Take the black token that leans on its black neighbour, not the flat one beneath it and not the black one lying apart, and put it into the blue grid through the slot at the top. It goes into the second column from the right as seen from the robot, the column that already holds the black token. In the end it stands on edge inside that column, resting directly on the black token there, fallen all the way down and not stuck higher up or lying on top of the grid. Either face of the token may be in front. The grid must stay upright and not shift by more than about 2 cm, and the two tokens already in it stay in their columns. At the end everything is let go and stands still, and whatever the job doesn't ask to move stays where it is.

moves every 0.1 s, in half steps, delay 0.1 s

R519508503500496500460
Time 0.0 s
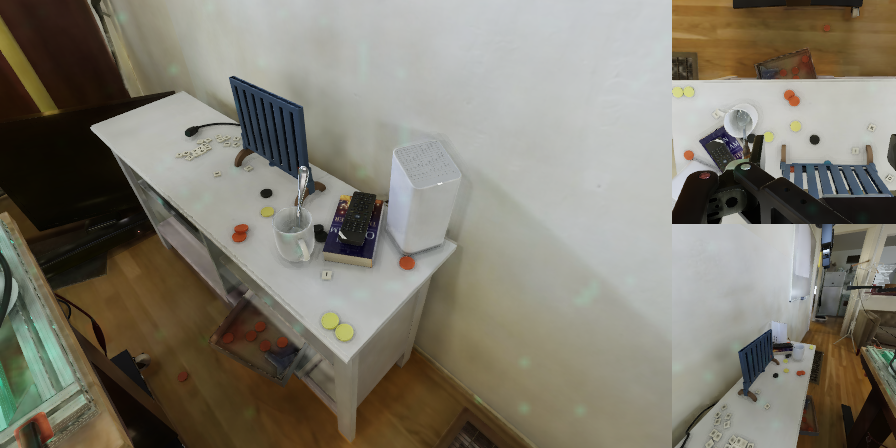C545 R421517390497599487429507570089e346444307

R537514504500494500460
R565526509503474503460
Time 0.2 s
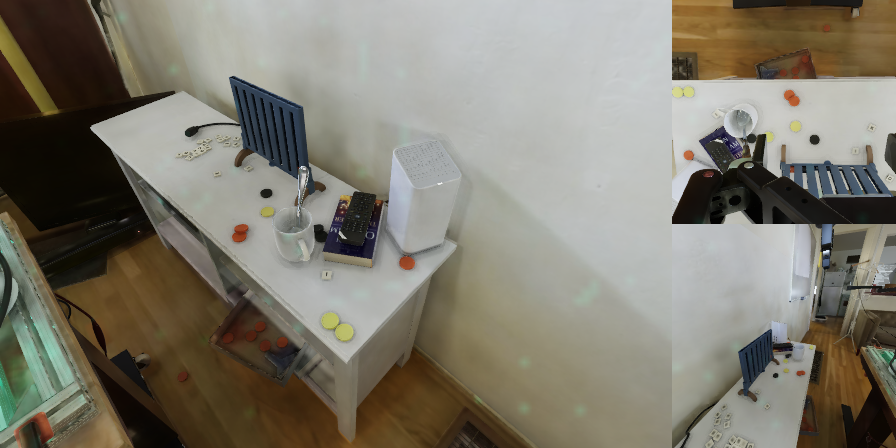C545 R421518390497599487428507569076e346444307

R591536509504454505464
R606542509505432507473
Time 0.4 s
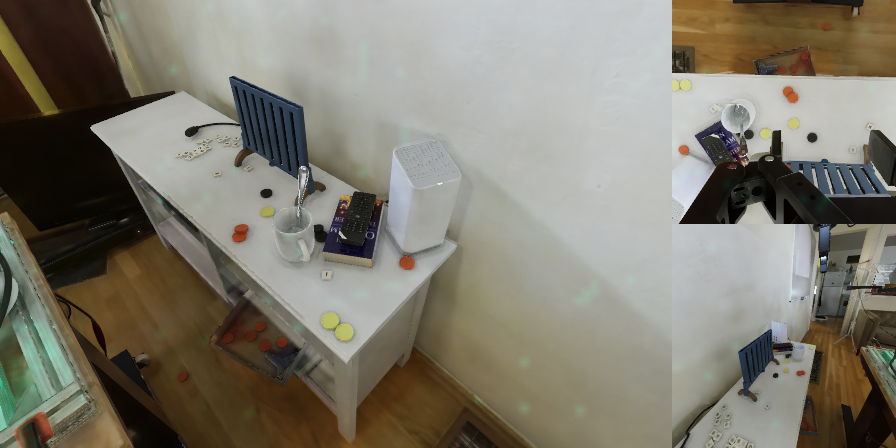C545 R426520391497599489422504563056e349443309

R611544509506418508483
R608546513506410508493
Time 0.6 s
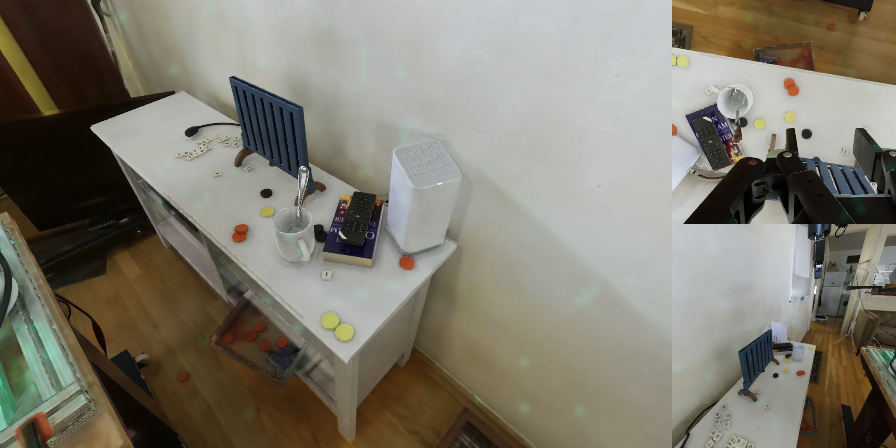C545 R433524391496599491412501547038e353443312

R603546517506404508500
R598548517506402508500
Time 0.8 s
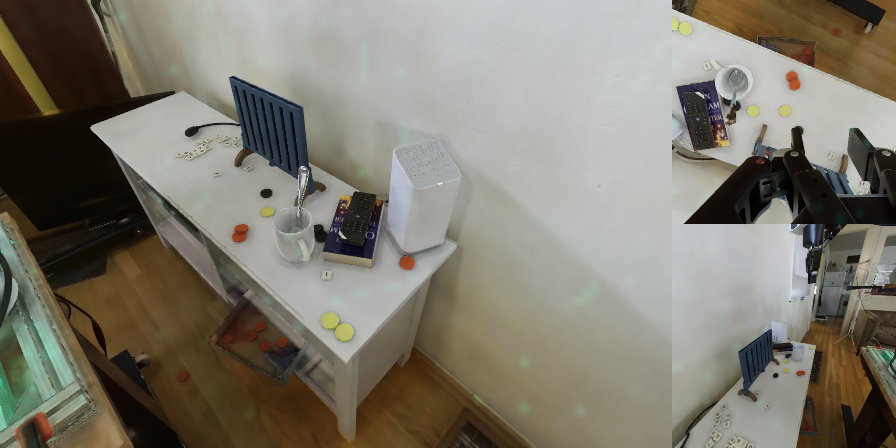C545 R440528392496600492403498526039e357442315

R594548516508402508500
R593550514507402506500
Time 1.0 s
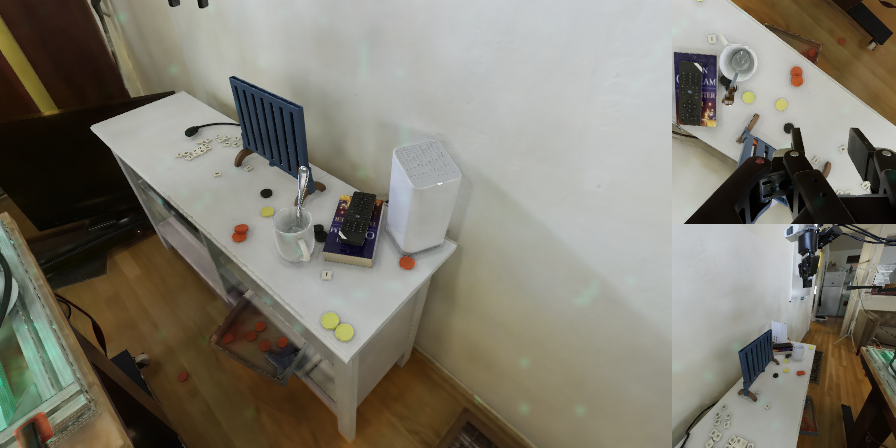C545 R447532392495600493400495501039e362442318

R590552516508402508500
R585554516508402508500
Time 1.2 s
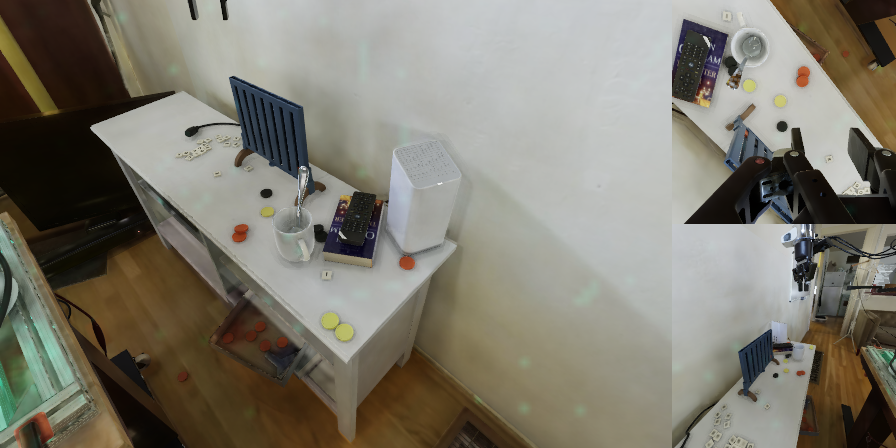C545 R453536393495600494403494476039e366443321

R582556519508402509500
R579558521511404511500
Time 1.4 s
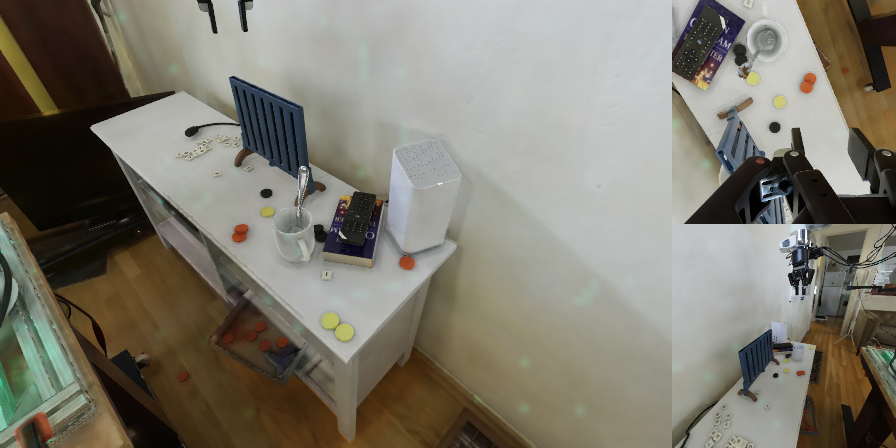C545 R458541393495600493412492453039e371443325

R575560522512404512500
R572562521512404512500
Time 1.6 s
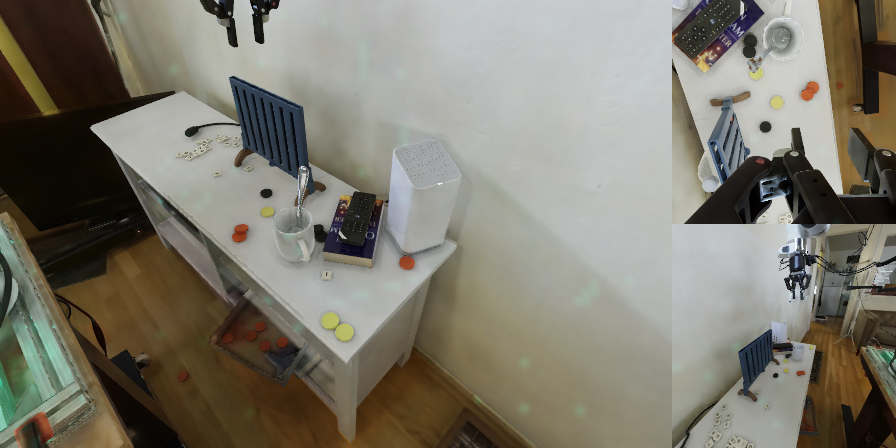C545 R463545393493600494426491433039e375445329

R570564520512404512500
R569568518512404512500
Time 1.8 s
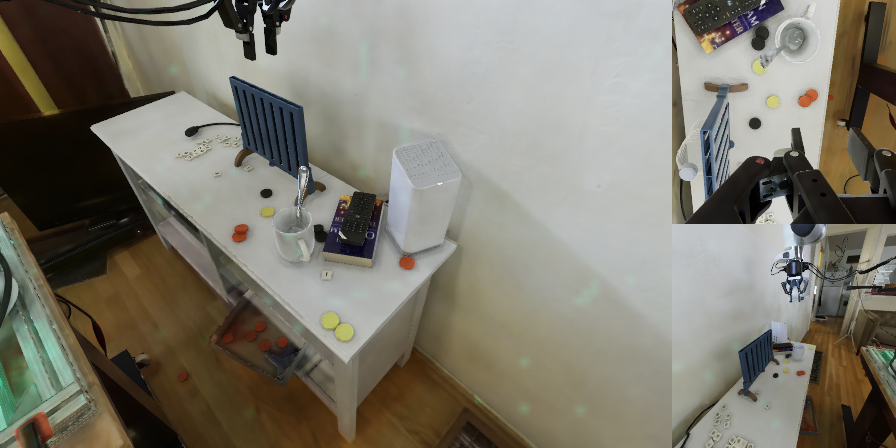C545 R467550394492599494446490417039e379446333

R568570517512404512500
R565572515512404512500
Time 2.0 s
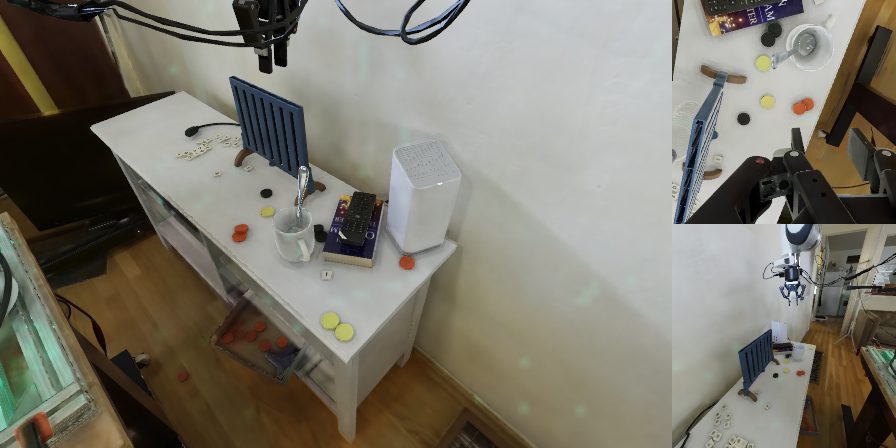C545 R471556394490599493468490406039e384448337

R563574514514404513500
R557574517514412512500
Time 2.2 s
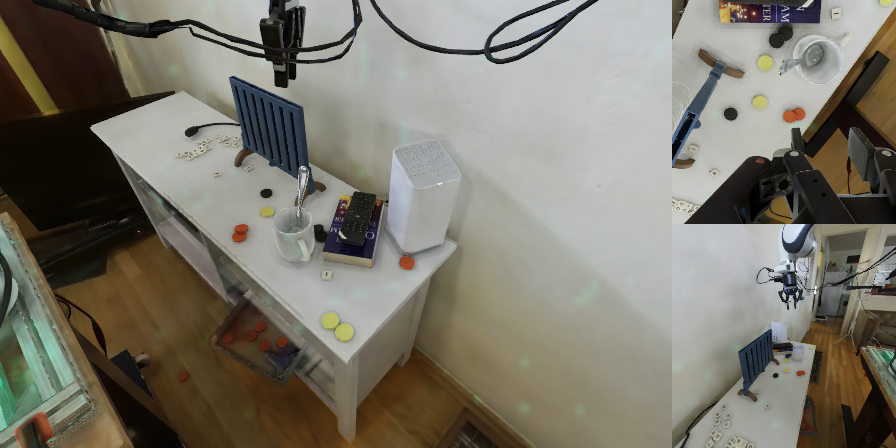C545 R475561394489599492492492401039e388451340

R553574517514418512500
R546574517510440509500
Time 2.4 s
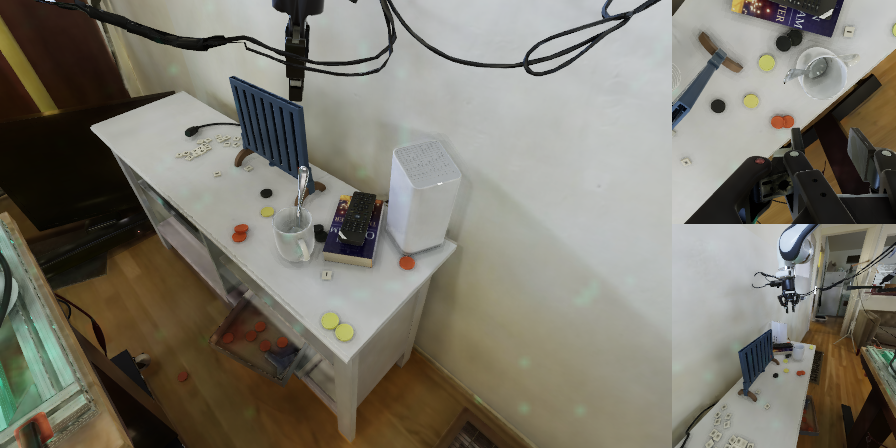C545 R479567394487599492514494401039e392454343

R546574515509456507500
R542560506505474502500
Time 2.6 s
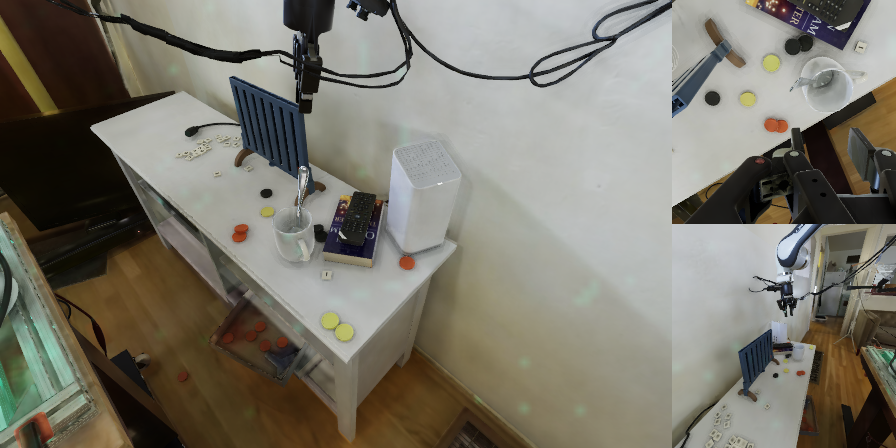C545 R481573396486599493526497404039e398456343

R537546504503484501500
R528528503502492499500
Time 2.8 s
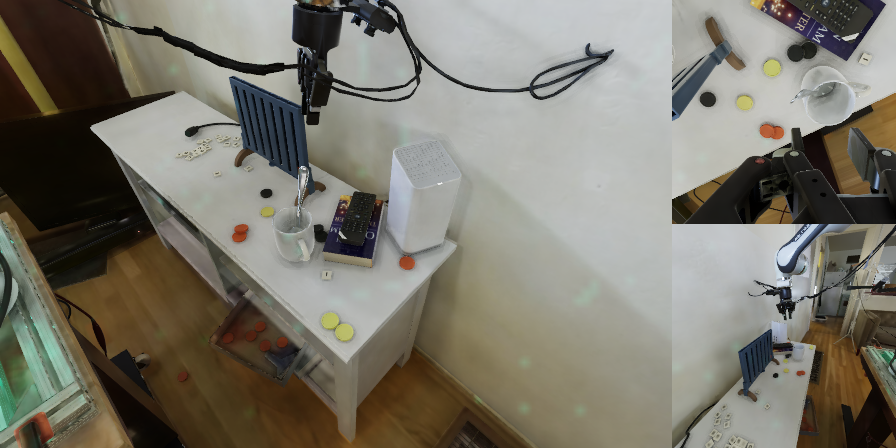C545 R483578395485599493530498405039e402459342

R520516507501494497500
R516506506e520510487
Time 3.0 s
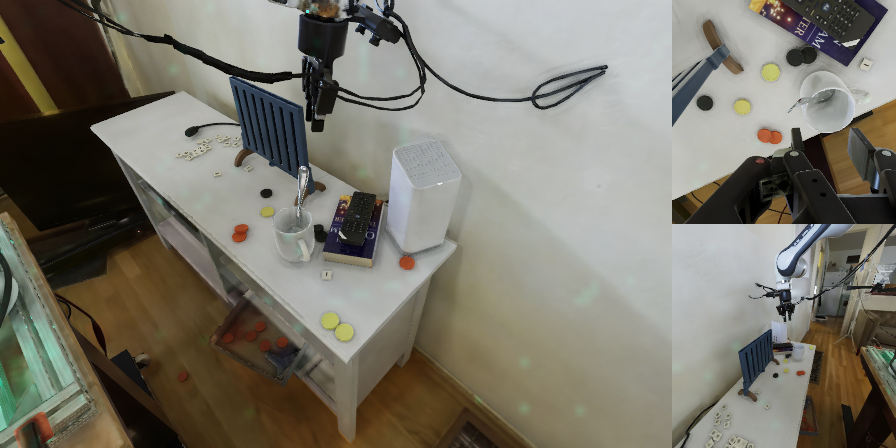C545 R484580396485599493530498405039e404460342

R512500503e517506484
R513498501
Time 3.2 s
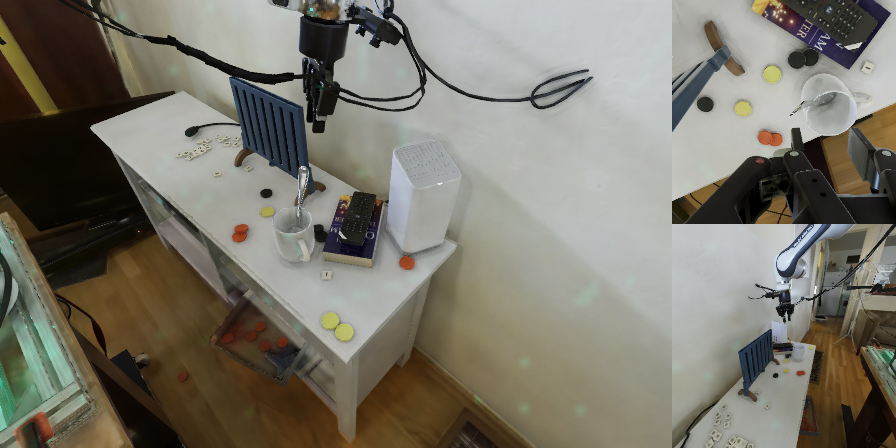C545 R484580396485599493533498405039e405460341

R513498499
R511500500
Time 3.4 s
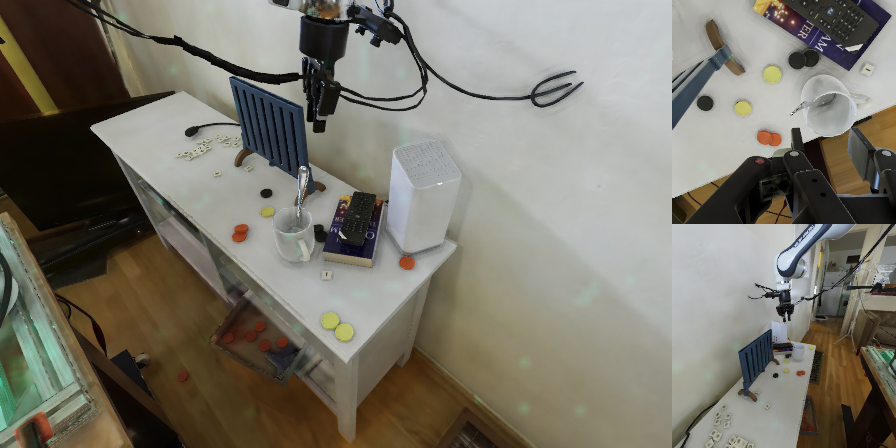C545 R484580396485599494533499406039e405460340

R510500502
R508502503
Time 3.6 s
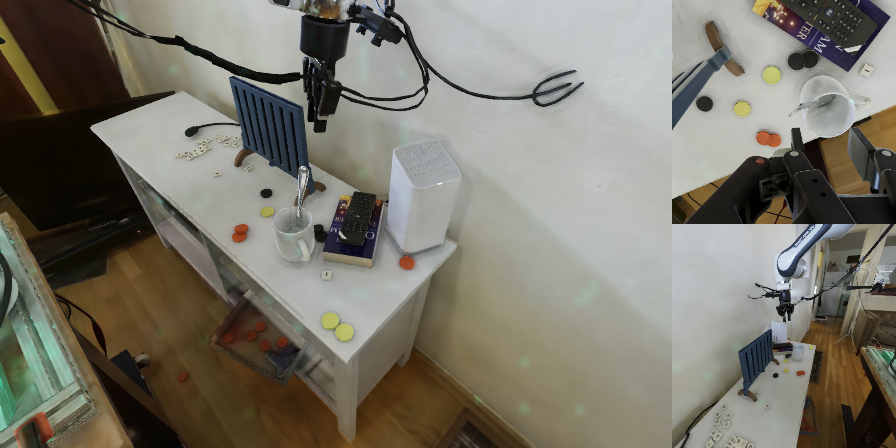C545 R485580396486599493533498406039e405460340

R507502501
hold
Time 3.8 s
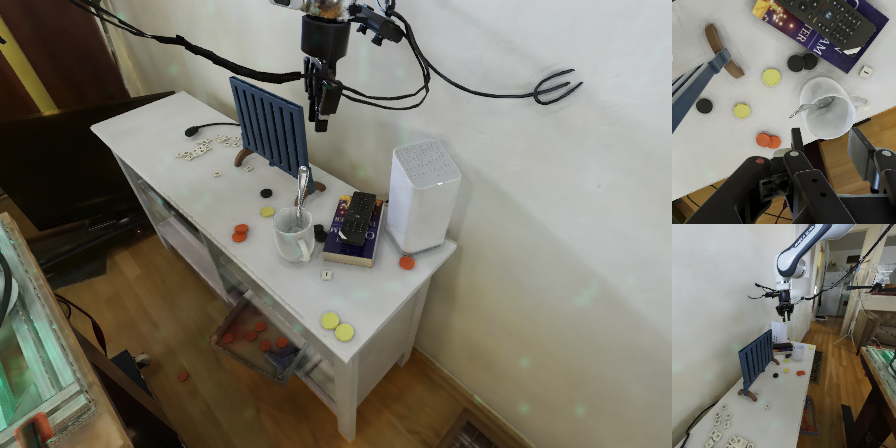C545 R485580396486599493533498405039e406461340

hold
hold
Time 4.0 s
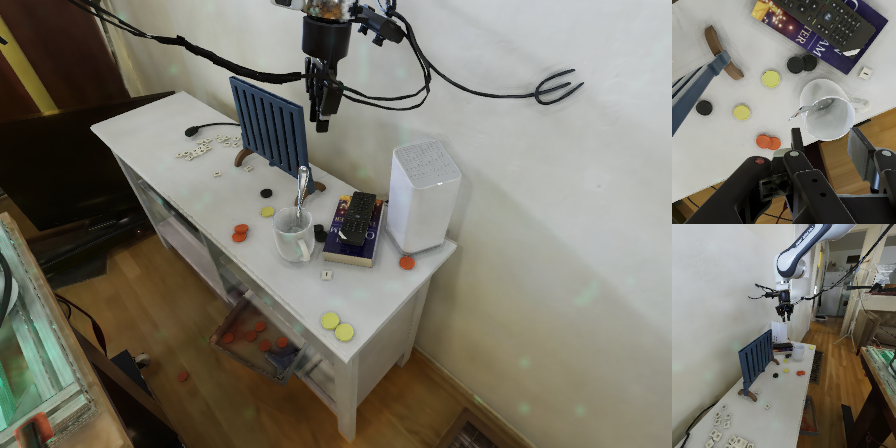C545 R486580396486599493532498405039e406461340

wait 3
R500516500
R503534501
R507570501501500497500
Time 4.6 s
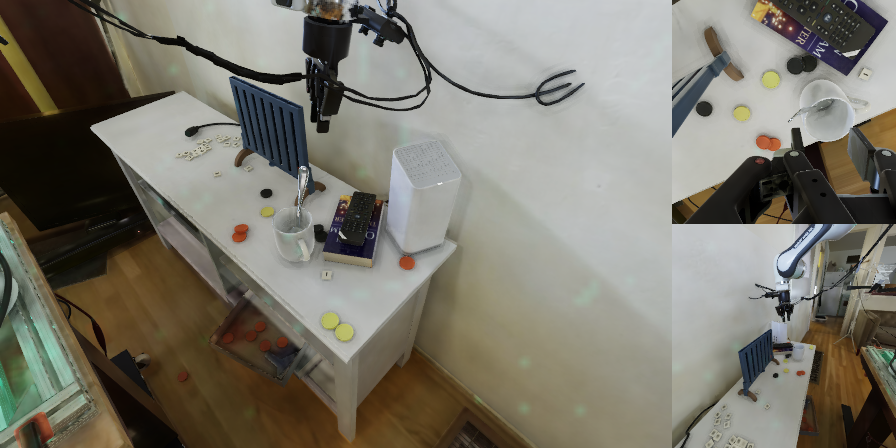C545 R486581396486599493532498405039e407462340

R512600502e549540497
R513630501499500494500e563556499
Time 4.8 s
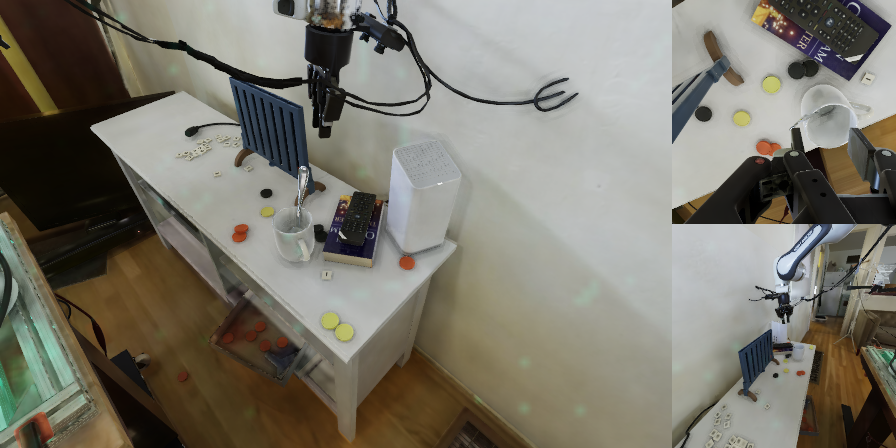C545 R487587397488599493532498405039e409464340

R513646501498498494500
R510652502495496493500
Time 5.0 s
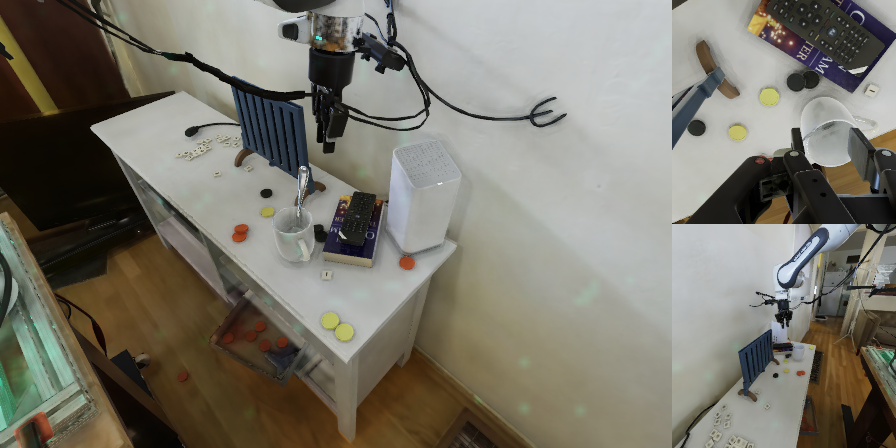C545 R489597397490599493533497406039e414468341

R506650504493494494500
R504638505491490495500e558584519
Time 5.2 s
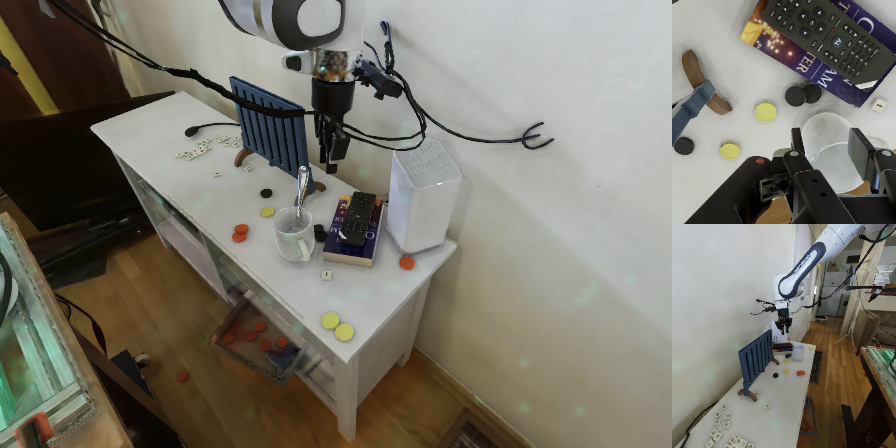C545 R489609397491599492534495406039e419474342

R508626503488488497500e554586518
R504608500487488501500
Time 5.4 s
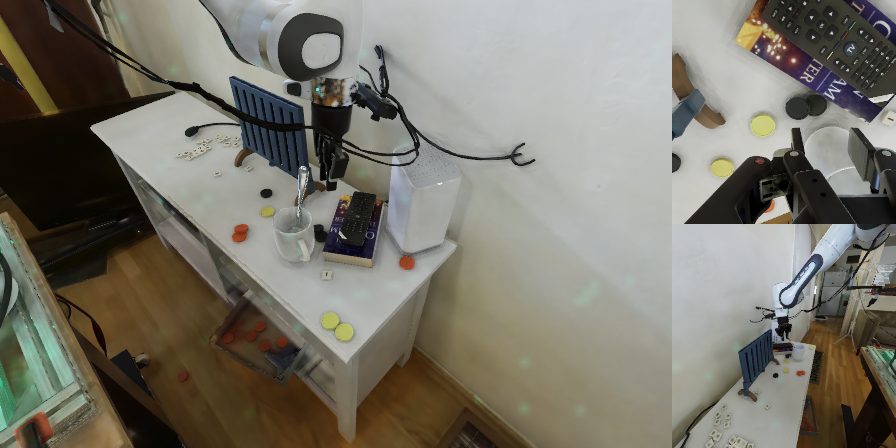C545 R488619397493599488537492407039e423480343

R501596502489488505500
R495576498488488507500
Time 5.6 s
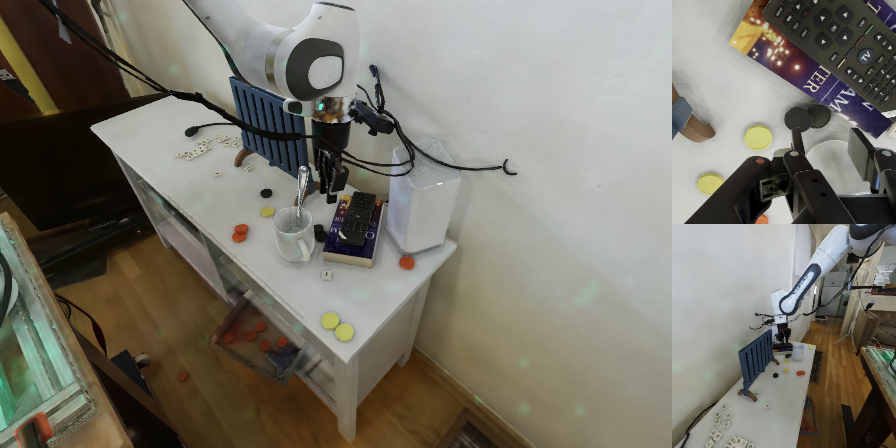C545 R488626397492599486540490409039e426485344

R491562493485486511500
R485544491484486513500e523552508
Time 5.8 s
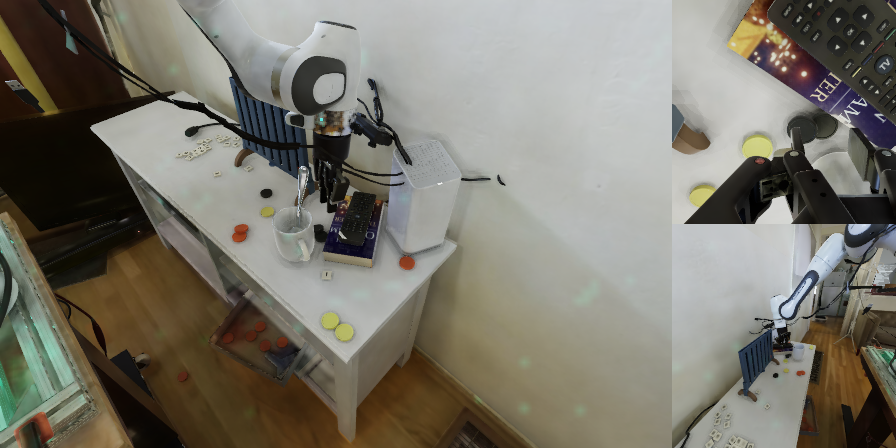C545 R487632396490598484542489410039e428490345

R485532489484484513500e520546502
R487522490488486512500
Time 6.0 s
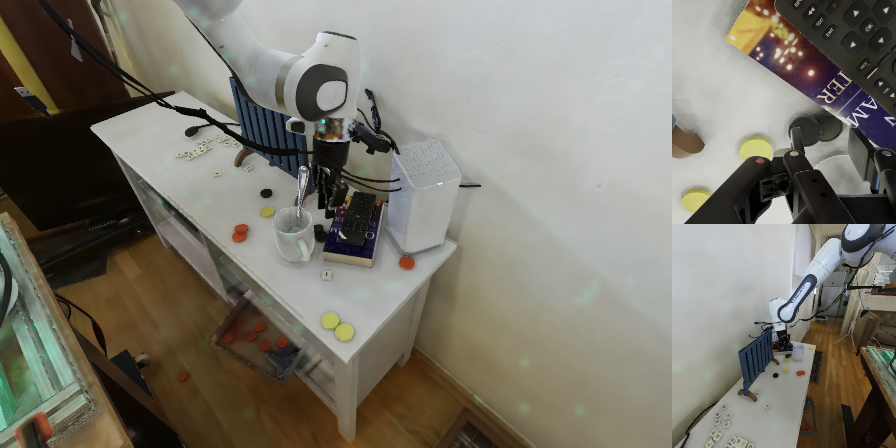C545 R486635396489597479545487412039e429493346

R488518488490490513500
R490512487492492512500
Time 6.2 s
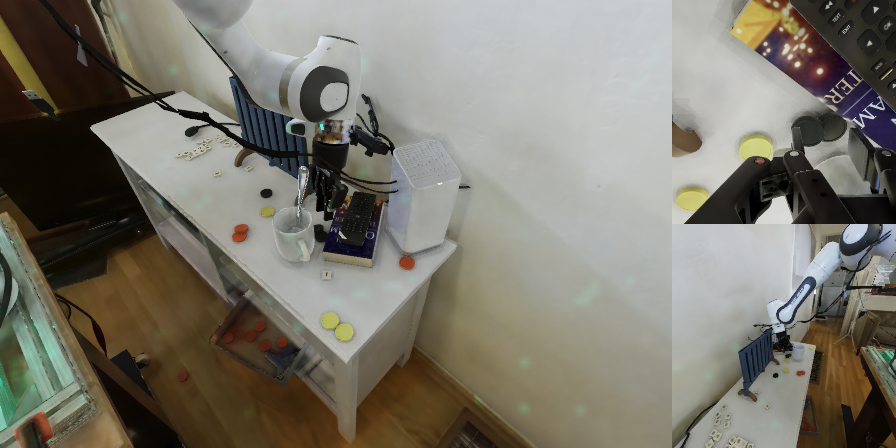C545 R485636396487597477547486413039e430495346

R490508487491492510500
R491504489495492509500e514520483
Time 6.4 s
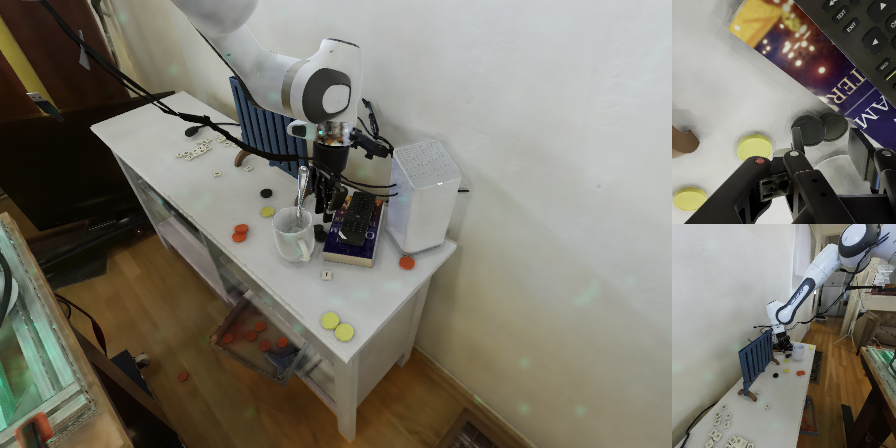C545 R485637396485596476547485413039e430496346

R492502491495492509500e515518478
R492502491496494506500
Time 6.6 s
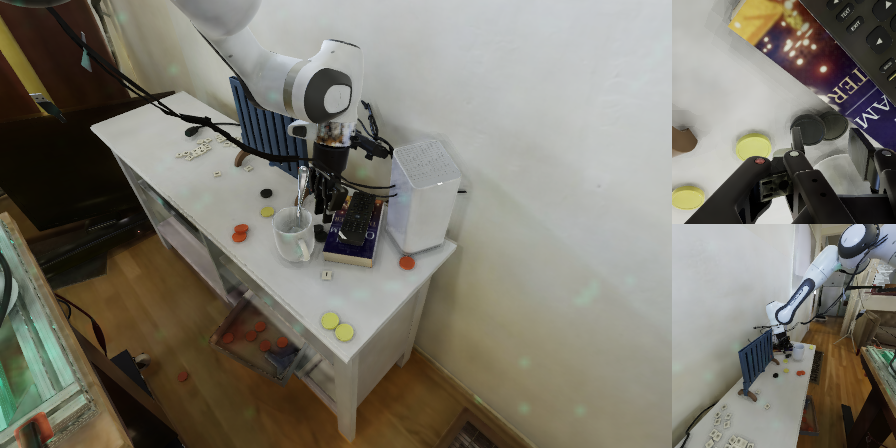C545 R484637396485596475550485414039e431497345

R495504489496498506500
R493504490
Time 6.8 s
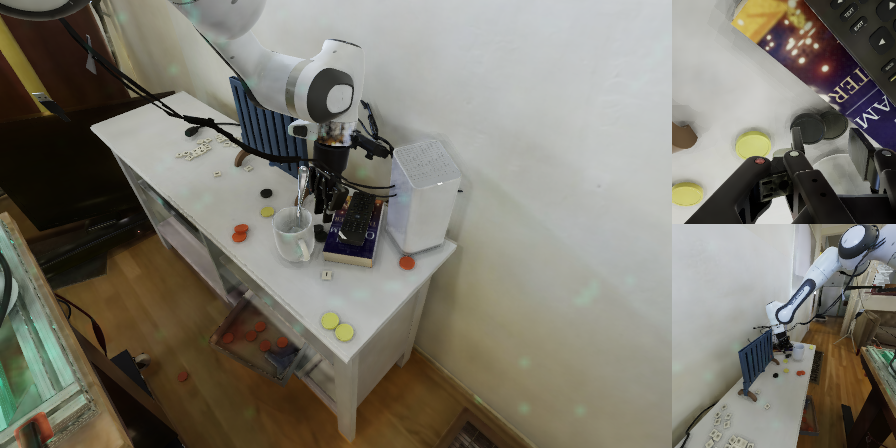C545 R485637395484596475550486414039e432498343

R491502493
R492502497
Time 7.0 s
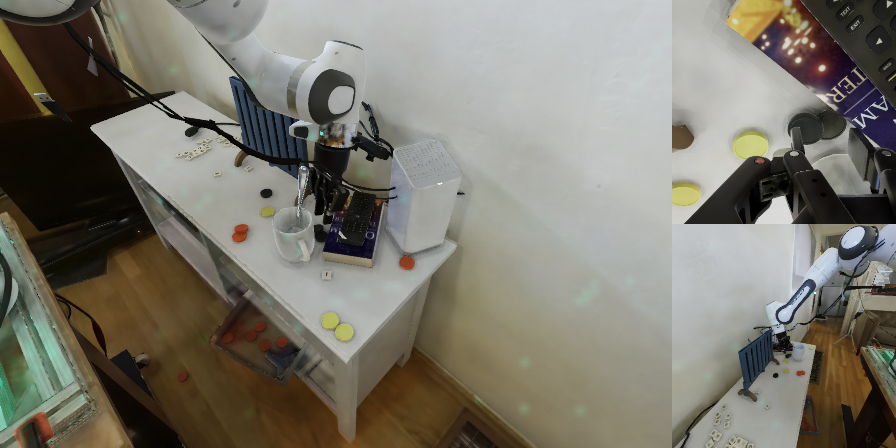C545 R484637395483595474550486415039e432499343

R497500497
hold
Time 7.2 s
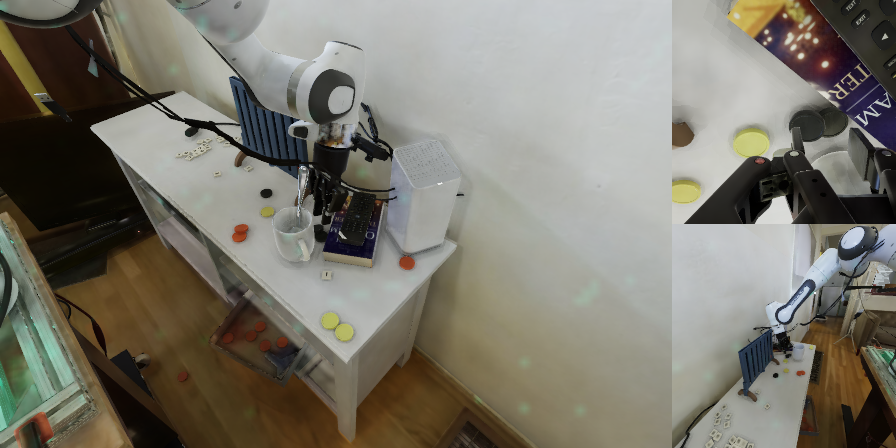C545 R484637395483595474550486415039e432499343

hold
hold
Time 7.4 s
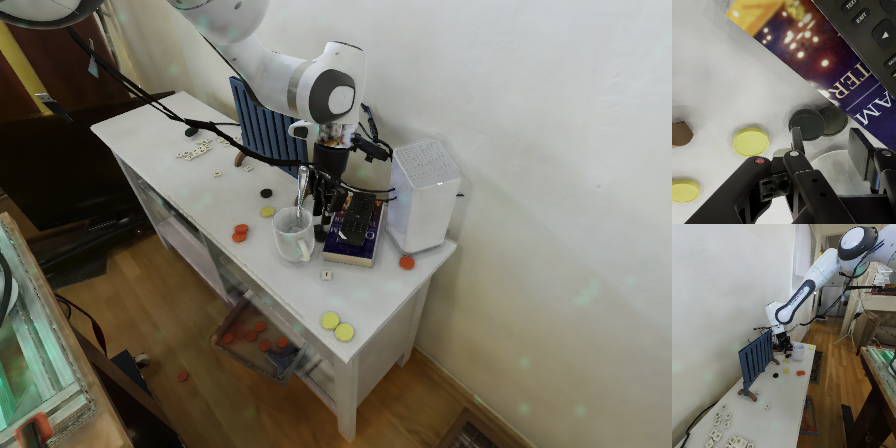C545 R484637395482595473550485415039e432499343

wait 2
R483500505506504513500
R466500512511508526500
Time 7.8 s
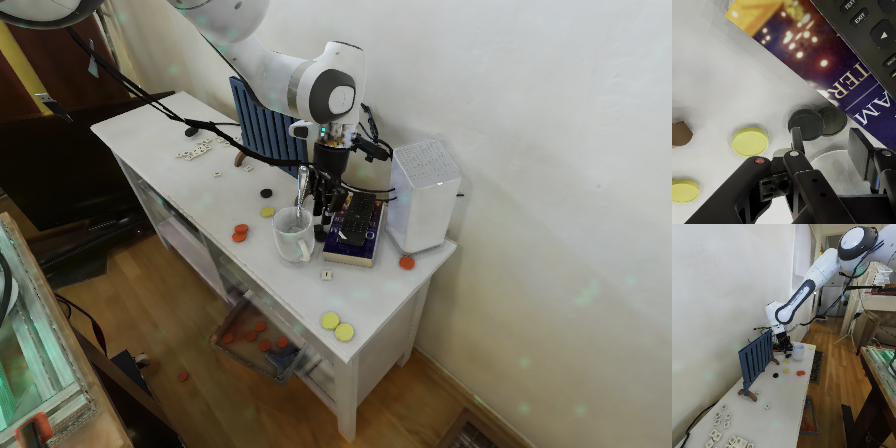C545 R484637394482595473550485415039e432499343

R468516507508504518500
R478534501502500506500e513528486
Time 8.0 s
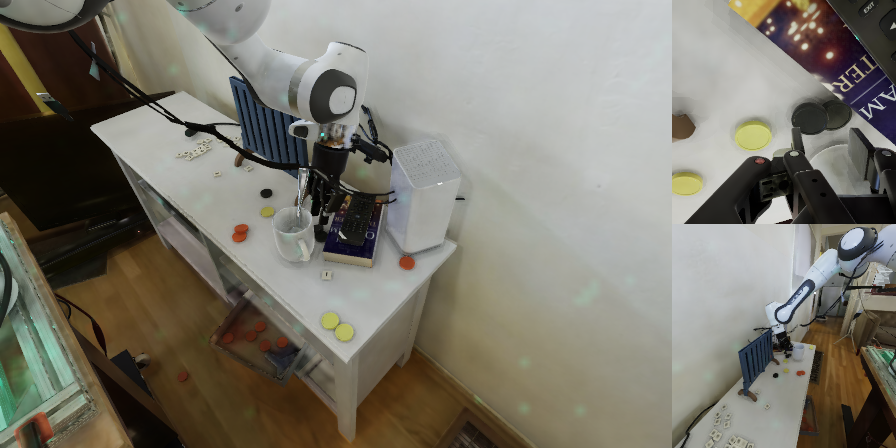C545 R481637395477594474550488414039e433500343

R488538497496496495500e508522494
R494536501493494488500
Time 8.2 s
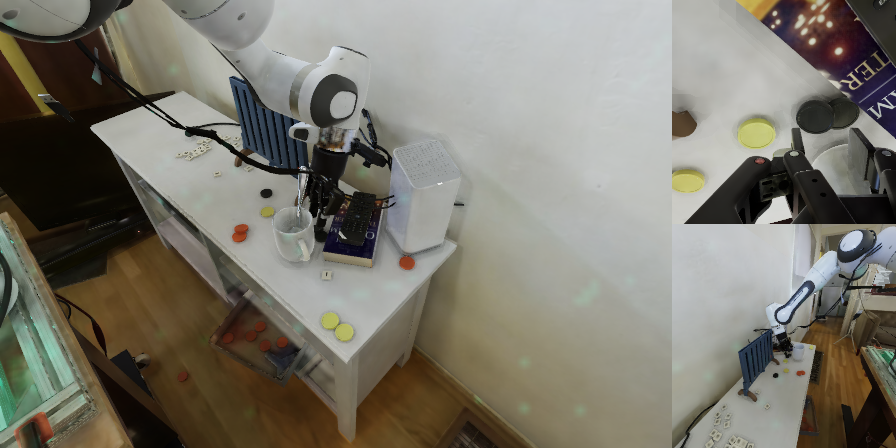C545 R480640394478594472552487415039e434502342

R496526502495498489500
R497518503498500490500
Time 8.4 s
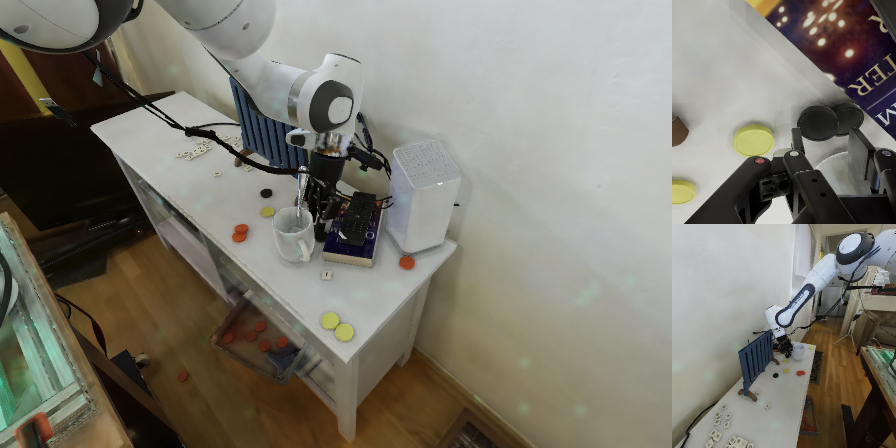C545 R480643393480593469553484417039e434504343

R500512504501502493500
R499512503502502495500e506506489
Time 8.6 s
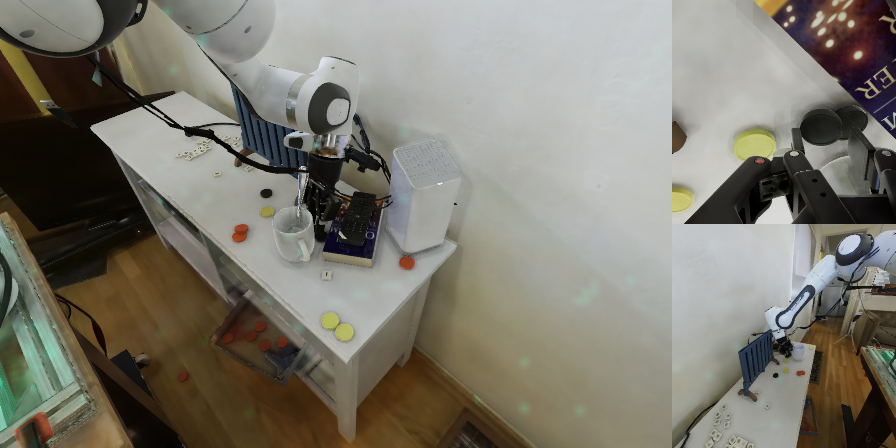C545 R480643393482593469553483417039e434504343

R499512503502504495500e507508486
R497512503503504497500
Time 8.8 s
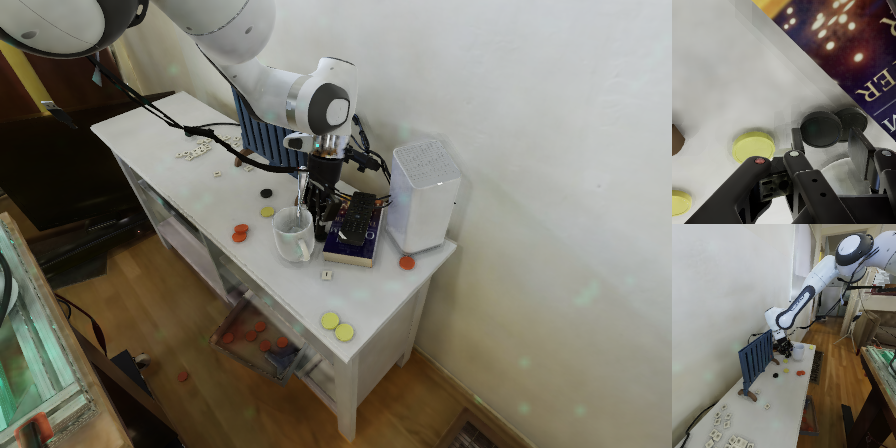C545 R480644393483593468554482418039e434505343

R497510503504504498500
R497506503504504498500
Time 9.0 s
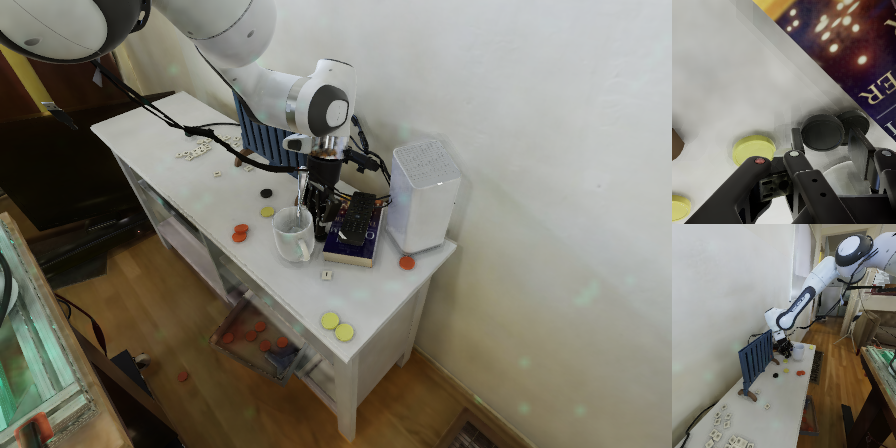C545 R480645393483593468554482418039e434505343

R497504503504506498500
R497504503504506498500
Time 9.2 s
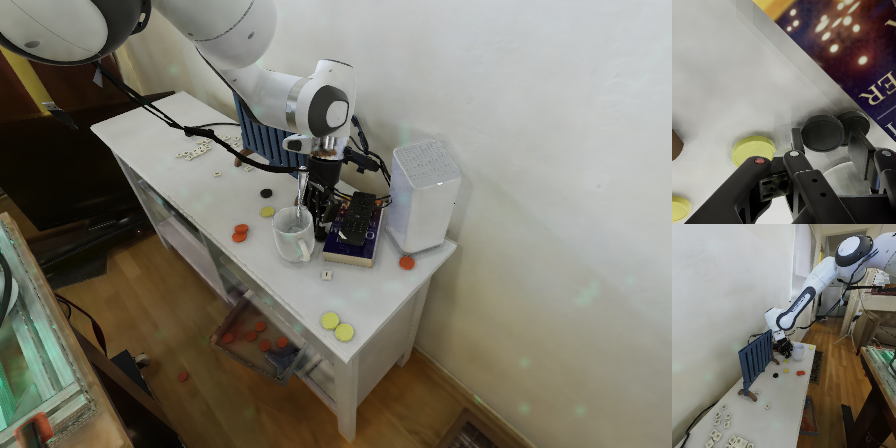C545 R480645393483593468554482418039e434505342

R497504503504506498500
R497504503
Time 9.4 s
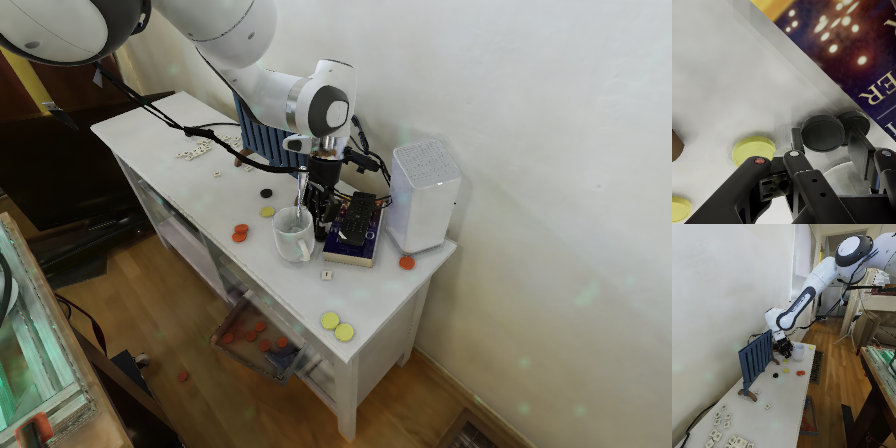C545 R480645393483593469553482417039e435505342

R497504503
R496504502
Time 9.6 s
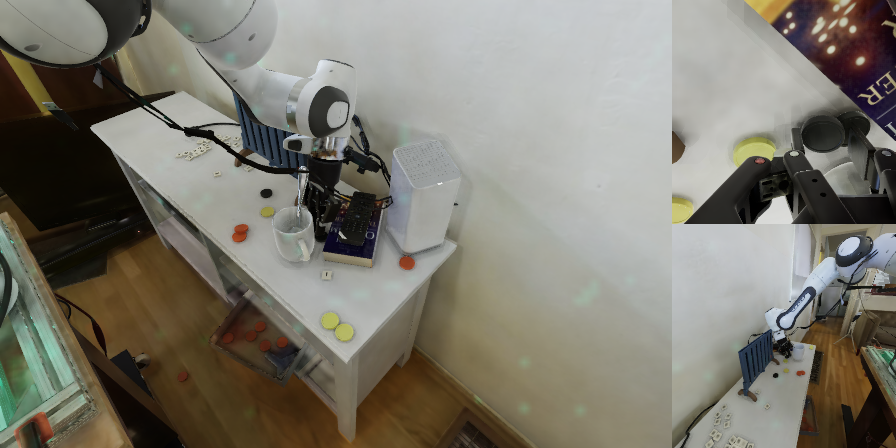C545 R480645394483594469552482416039e435505342

R496504502
R496504502
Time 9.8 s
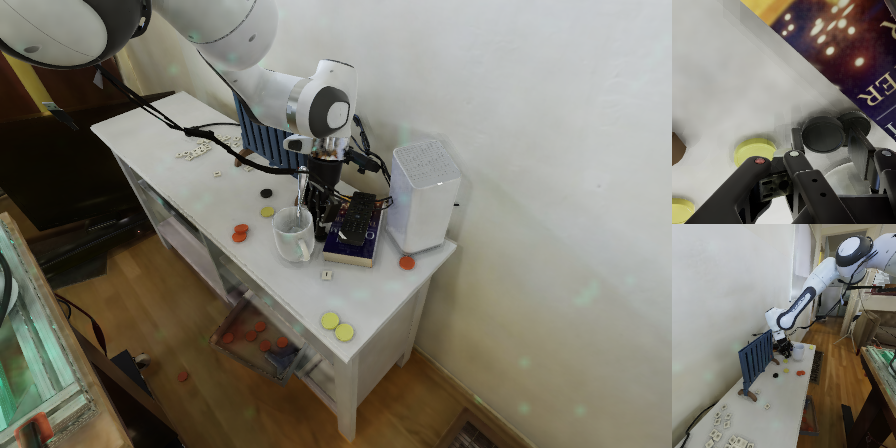C545 R480645394483594470551482416039e435505341

R496504502
R496504502
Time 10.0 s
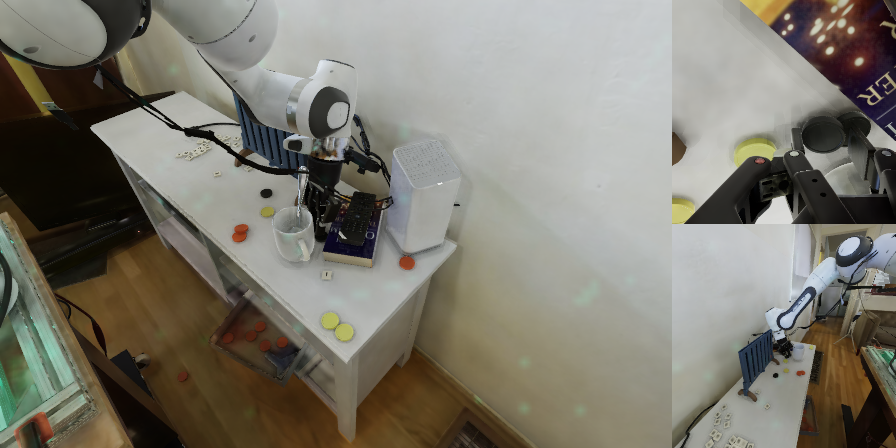C545 R480645394483594470551482416039e435505341

R496504502
R496502502500498500460
R496500502500498500460
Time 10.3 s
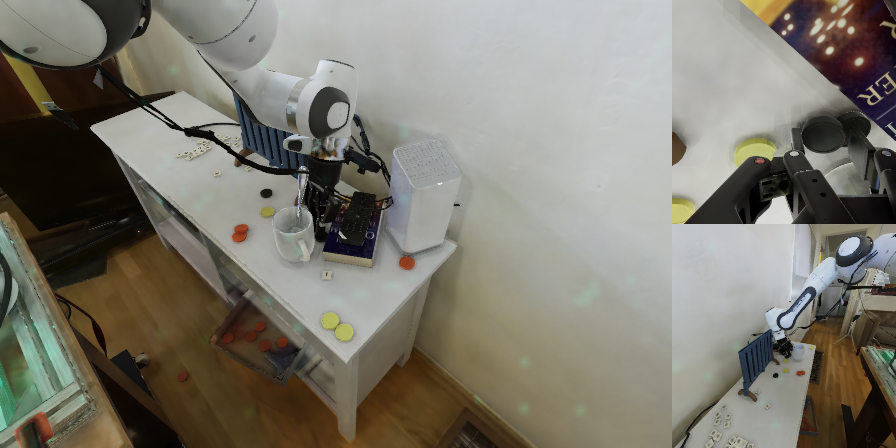C545 R480645394483594470551483416036e435505341

R497500499500498500463
R498500494500500500469
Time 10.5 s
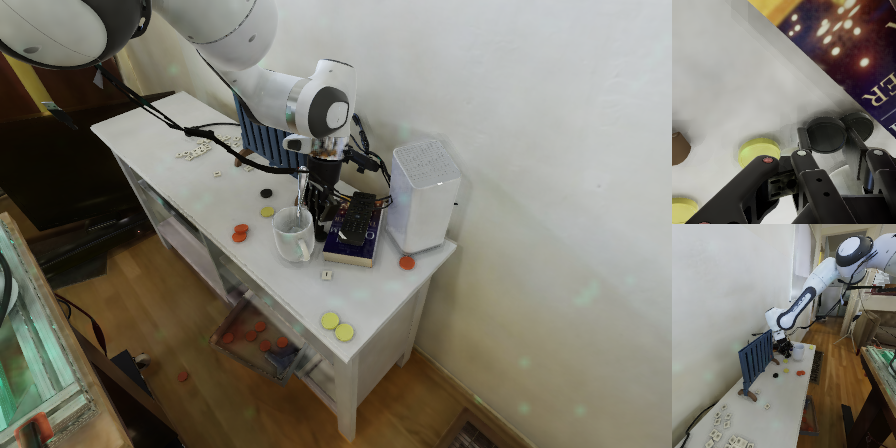C545 R480645394483594470552483416031e435505341

R499496498503504501469
R501494502505508502469
R501488508512518502490
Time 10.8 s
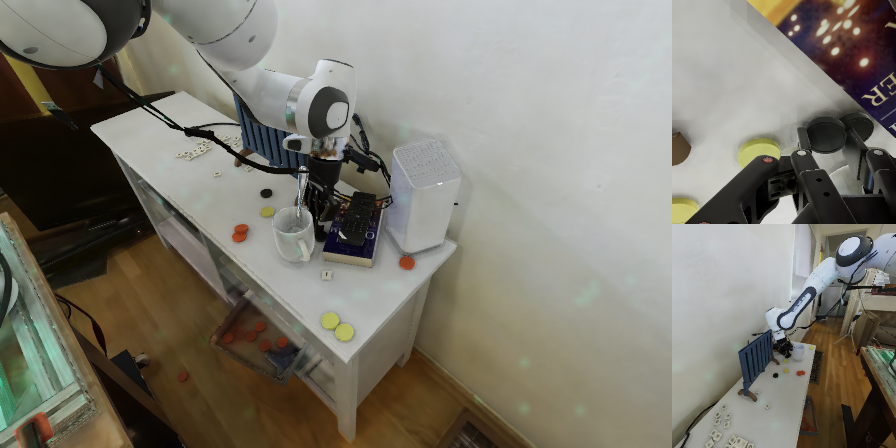C545 R480645394483594471551483415031e435505341

R502482514516526502490
R499478522518536501490
